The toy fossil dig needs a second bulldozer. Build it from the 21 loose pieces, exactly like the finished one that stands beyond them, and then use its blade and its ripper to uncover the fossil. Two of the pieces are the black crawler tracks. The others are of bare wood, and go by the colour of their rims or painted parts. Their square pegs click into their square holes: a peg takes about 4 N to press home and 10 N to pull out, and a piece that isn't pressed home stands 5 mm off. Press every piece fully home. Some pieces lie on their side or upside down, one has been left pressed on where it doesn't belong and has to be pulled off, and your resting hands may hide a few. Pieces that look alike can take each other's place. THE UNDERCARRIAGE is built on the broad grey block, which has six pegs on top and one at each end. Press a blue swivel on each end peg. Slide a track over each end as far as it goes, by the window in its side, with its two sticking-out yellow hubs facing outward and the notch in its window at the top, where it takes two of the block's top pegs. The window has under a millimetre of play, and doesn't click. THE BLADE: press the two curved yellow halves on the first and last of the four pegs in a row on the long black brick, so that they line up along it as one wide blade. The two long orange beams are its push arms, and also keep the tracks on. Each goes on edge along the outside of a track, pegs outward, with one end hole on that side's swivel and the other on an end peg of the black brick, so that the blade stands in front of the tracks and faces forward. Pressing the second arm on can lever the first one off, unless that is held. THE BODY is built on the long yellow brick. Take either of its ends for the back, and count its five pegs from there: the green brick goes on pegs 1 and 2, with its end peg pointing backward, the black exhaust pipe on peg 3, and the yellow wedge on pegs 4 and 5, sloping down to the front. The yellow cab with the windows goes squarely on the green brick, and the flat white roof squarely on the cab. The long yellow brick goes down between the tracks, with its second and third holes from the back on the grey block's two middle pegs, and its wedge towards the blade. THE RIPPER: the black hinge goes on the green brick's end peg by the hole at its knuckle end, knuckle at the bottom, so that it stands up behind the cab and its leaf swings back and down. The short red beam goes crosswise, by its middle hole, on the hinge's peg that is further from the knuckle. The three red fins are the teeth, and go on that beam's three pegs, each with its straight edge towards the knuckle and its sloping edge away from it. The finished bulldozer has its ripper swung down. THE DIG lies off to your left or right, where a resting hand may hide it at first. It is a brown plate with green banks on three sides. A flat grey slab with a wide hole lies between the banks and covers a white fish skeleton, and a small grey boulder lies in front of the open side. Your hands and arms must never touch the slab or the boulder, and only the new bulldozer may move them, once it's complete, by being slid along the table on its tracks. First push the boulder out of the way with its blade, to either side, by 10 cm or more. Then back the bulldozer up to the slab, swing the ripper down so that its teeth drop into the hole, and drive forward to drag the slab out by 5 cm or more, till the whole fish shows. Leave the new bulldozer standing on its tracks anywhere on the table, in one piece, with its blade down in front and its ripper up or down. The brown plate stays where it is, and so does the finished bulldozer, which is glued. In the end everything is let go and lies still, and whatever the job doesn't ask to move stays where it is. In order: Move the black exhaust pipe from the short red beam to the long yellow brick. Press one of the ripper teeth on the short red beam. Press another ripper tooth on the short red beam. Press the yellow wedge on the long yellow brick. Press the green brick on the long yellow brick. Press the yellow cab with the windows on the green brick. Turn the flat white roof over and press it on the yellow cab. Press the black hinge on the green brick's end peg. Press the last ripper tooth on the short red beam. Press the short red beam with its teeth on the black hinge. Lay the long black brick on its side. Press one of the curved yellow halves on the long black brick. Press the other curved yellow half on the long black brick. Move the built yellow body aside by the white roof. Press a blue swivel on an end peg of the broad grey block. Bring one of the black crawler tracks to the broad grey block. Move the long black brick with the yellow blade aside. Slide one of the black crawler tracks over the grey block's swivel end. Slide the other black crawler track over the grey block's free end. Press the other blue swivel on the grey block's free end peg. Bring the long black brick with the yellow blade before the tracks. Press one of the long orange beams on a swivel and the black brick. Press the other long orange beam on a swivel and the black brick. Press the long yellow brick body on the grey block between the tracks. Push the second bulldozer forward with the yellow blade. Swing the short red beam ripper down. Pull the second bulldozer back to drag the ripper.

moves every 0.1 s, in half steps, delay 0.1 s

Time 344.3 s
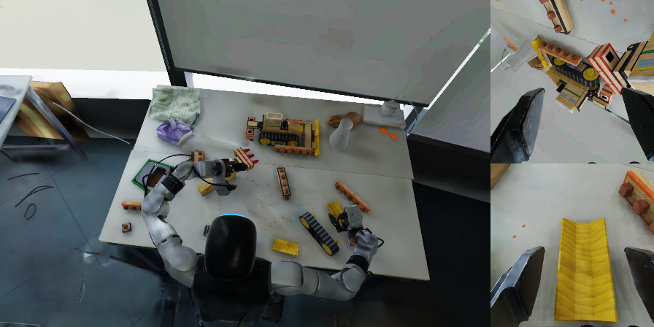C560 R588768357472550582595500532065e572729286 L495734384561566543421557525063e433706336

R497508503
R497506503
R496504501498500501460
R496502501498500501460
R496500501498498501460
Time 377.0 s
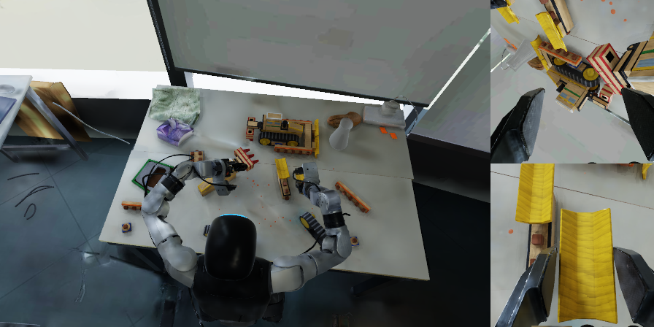C560 R555754382491573568599499514043e569723310 L495734384561566543421557525064e433706336

hold
R501496497
R501496497
hold
hold
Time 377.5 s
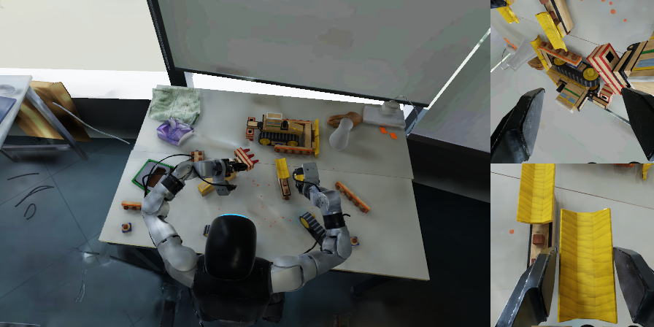C560 R555753381491573568599499514043e569723310 L495734384561566543421557525064e433706336

hold
hold
hold
hold
R476504497
R456506495
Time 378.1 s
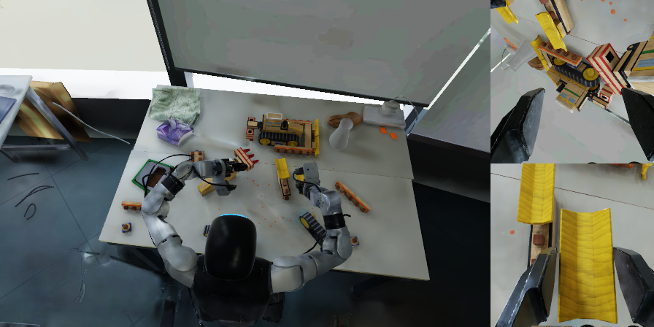C560 R555753381491572568599499513043e569723310 L495734384561566543421557525064e433706336

R443506493499498503490
R453506492496496501490
R470504493
R475508495
R476512497
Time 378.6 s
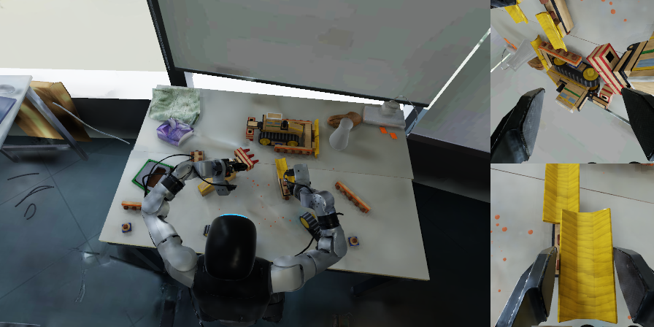C560 R547754380491573568599500514043e567727311 L495734384561566543421557525064e433706336

R476514497
R480514496
R480512496
R478512497
R480512496
